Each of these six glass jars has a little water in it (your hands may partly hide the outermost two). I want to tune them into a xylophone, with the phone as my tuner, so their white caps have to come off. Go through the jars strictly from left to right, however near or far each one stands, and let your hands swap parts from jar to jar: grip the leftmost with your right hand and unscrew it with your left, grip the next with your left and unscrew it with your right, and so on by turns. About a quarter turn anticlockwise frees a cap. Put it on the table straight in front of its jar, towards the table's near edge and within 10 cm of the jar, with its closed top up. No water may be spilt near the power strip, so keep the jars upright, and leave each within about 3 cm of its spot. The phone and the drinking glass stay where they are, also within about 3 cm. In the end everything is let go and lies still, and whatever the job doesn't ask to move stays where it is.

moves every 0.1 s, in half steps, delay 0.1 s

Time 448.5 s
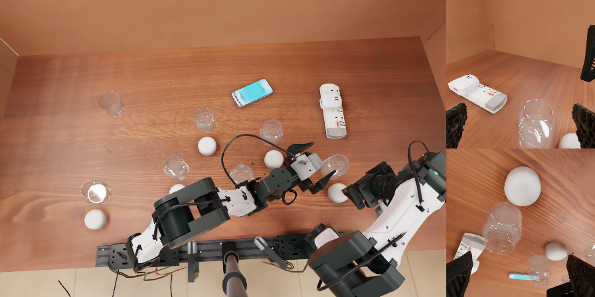C571 R590697290482594530417502445085 L570694308586507550550501413091

L500494500
L500496500
L502496499
hold
hold
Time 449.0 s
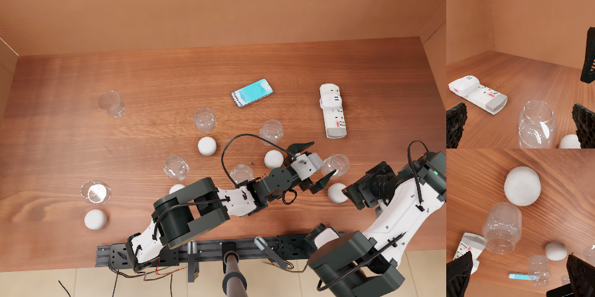C571 R590697290482594530417502445085 L570693308586507550550501413091

hold
hold
hold
hold
hold
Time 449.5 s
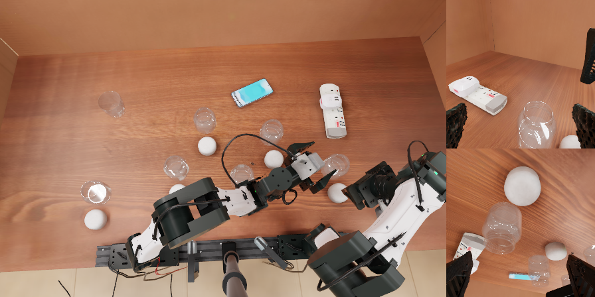C571 R590697290482594530417502445085 L570693308586507550550501413091

hold
hold
hold
hold
hold
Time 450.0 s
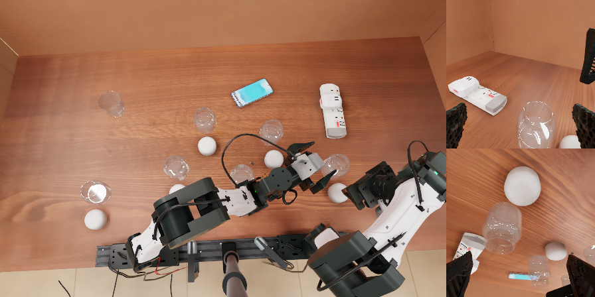C571 R590697290482594530417502445085 L570693308587507550550501413091

done
